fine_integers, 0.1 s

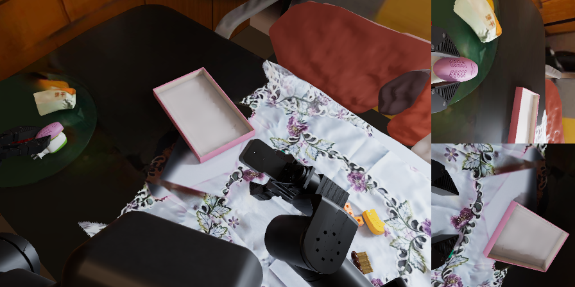R 442 -35 134, 41 41 -82, 91 -25 33, 59. L 382 554 79, 80 -30 -53, -35 -94 0, 36. Camera 25 -70 876, 52 19 -83, 34 -94 0
44243,-3524,13431,-22547,-18896,-9294,5877,38243,55424,7864,25619,-4642,14279,3597

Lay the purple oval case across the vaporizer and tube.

44928,-6599,12621,-23370,-16451,-9571,5932,38255,55440,7873,25615,-4641,14272,0
